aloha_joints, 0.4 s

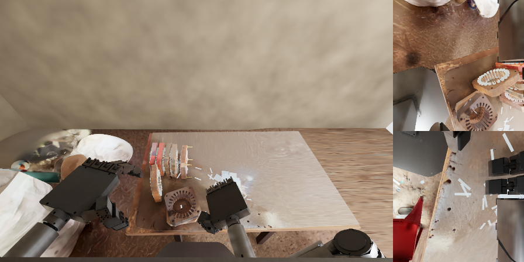R joints 129 -97 -34 74 -26 -91 -85, 281 -113 41, -17 -33 -93, -85 52 -3, 52, tips -107 -44 148, -128 -97 148, -106 -117 150, -51 -80 42, -34 -101 42. L joints -110 -54 9 127 -112 81 -91, 251 230 228, -8 -12 -99, 91 41 -12, 131, tips -106 20 158, -179 163 137, -155 185 137, -47 84 40, -29 104 40. Torso joints 11. Base. Camera 33 -1 758, 72 0 -70, 0 -100 1
[-1.913, -0.948, 0.153, 2.219, -1.963, 1.420, -1.582, 0.78, -0.106, 0.020, 0.158, -0.179, 0.163, 0.137, -0.155, 0.185, 0.137, -0.047, 0.084, 0.040, -0.029, 0.104, 0.040, 2.258, -1.688, -0.590, 1.288, -0.447, -1.587, -1.478, 0.32, -0.107, -0.044, 0.148, -0.128, -0.097, 0.148, -0.106, -0.117, 0.150, -0.051, -0.080, 0.042, -0.034, -0.101, 0.042, 0.011, 0.000, 0.000, 0.000]

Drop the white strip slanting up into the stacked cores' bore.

[-1.913, -0.948, 0.153, 2.219, -1.963, 1.420, -1.582, 0.77, -0.106, 0.020, 0.158, -0.179, 0.163, 0.137, -0.155, 0.185, 0.137, -0.047, 0.084, 0.039, -0.029, 0.104, 0.040, 2.257, -1.692, -0.595, 1.266, -0.444, -1.573, -1.466, 0.31, -0.108, -0.044, 0.148, -0.128, -0.097, 0.148, -0.106, -0.117, 0.150, -0.052, -0.080, 0.042, -0.034, -0.101, 0.043, 0.011, 0.000, 0.000, 0.000]
